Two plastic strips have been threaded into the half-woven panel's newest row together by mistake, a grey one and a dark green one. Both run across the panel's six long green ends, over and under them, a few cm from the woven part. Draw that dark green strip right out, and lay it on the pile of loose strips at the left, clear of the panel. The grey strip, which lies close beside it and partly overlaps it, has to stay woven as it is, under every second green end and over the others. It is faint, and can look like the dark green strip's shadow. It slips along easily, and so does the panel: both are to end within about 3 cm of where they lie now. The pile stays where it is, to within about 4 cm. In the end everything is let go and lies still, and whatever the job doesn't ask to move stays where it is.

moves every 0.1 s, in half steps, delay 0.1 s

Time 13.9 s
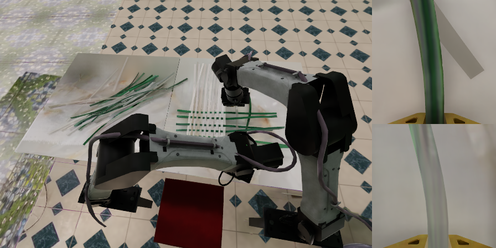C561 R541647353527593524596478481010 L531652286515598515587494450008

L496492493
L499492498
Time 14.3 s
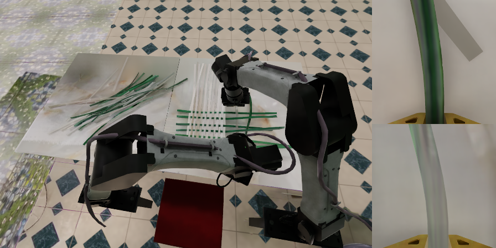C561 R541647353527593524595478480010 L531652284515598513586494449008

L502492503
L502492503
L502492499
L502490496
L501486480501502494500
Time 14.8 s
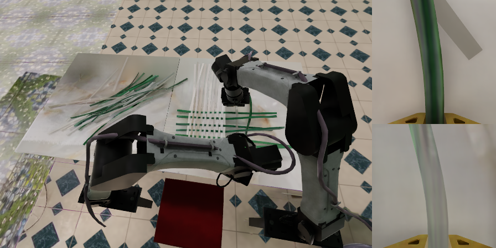C561 R541647353527593524595478480010 L530652284515598513586494449008

L501482468501504494500
L502480451502506492500
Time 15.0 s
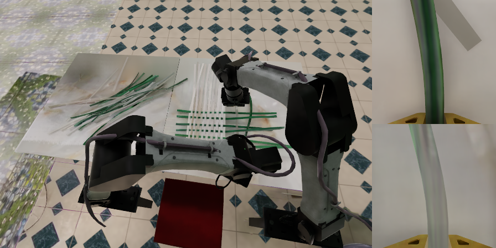C561 R541647353527593524595478480010 L529652281515598512584494447008

L503480443503506491500
L501480435503504491500
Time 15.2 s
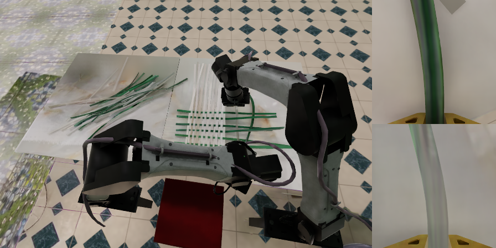C561 R541647353527593524595478480010 L529651275516598511582493443008

L498480435503502491500
L495482434503500491500
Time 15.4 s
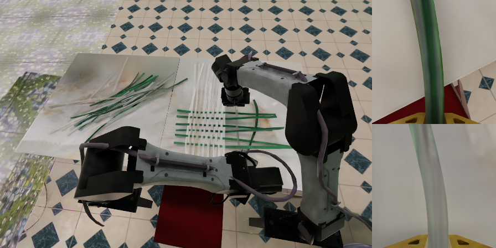C561 R541647353527593524595478480010 L527651268516598510580493440008

L495480437505500492500
L492480436506500491500
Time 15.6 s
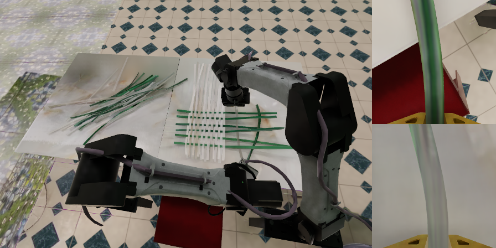C561 R541647353527593524595478480010 L526651263517598509578492438008

L491480439506498491500
L487480439506496491500
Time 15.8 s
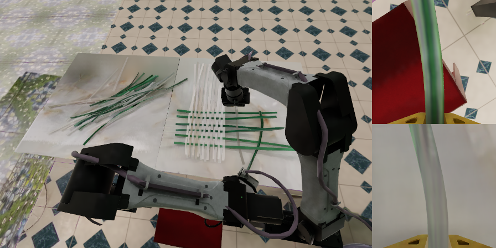C561 R541647353527593524595478480010 L524651256517598508576492436008

L490480440508496490500
L487482439506494491500
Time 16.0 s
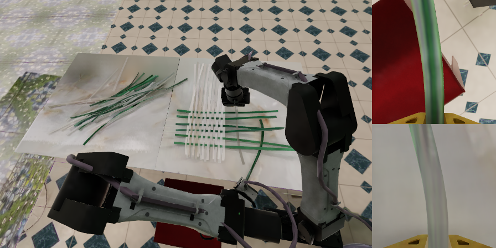C561 R541647353527593524595478480010 L521651248517598508574492433008

L487482439506494491500
L483482442506492491500
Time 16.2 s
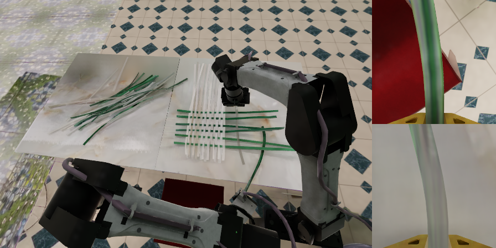C561 R541647353527593524595478480010 L519651241518598508573492432008

L482482443506492491500
L481484441506492491500
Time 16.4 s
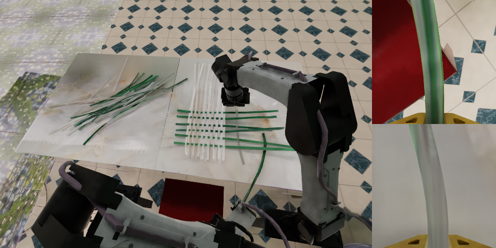C561 R541647353527593524595478480010 L517651235519598508572492431008

L482484440506492491500
L484484439506490491500
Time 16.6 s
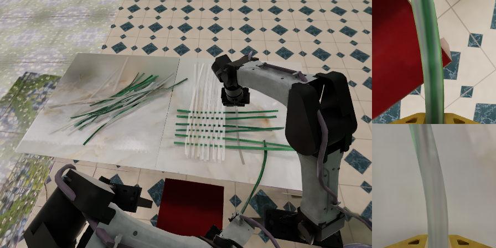C561 R541647353527593524595478480010 L514650228519598508571492430008

L486484438505488492500
L494484435503488491500
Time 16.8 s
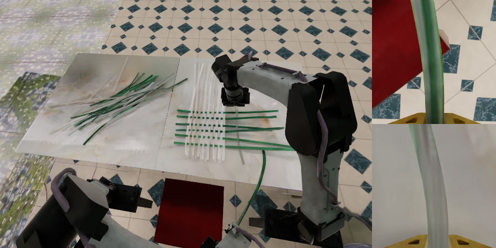C561 R541647353527593524595478480010 L510650223518598508570493429008

L500484431502488489500
R500500500500500500508 L503484431505488490500
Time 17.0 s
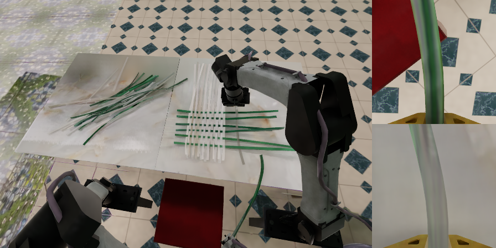C561 R541647353527593524595478480010 L509649218519598508570492429008

R500498500 L499490436508488490500
R500498500500500500514 L503472453513488487500
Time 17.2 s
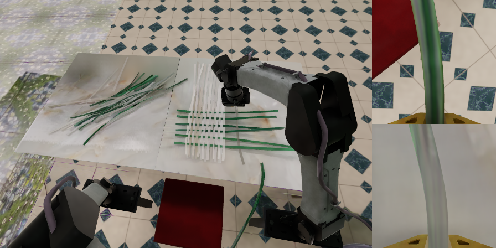C561 R541647353527593524595478480010 L506648210520598508570491429008

R500498500500500500508 L505450468515486483500
R498488497500500500509 L513426484517486475500
